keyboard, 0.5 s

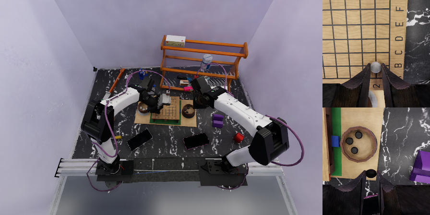R 178 712 428, 0 85 53, 100 0 1, 16. L -41 766 428, 64 77 -4, -7 1 -100, 16. Camera 845, -3 86 51, 100 4 0

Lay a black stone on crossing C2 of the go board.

R> x16 L> d1 z15
